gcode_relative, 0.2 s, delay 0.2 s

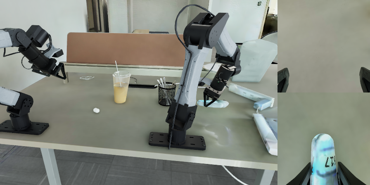R 264 -458 43, 14 28 -95, 88 -47 0, 34. L 198 248 168, 58 -18 -79, -30 -96 0, 97. Camera -596 -260 454, 91 14 -40, 15 -99 0

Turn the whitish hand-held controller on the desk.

T1 G91 G1 X0.2 Y-0.2 Z-4.9 A0.0 B0.0 C0.0 S26.6
T2 G91 G1 X0.0 Y0.0 Z0.0 A0.0 B0.0 C0.0 S98.2
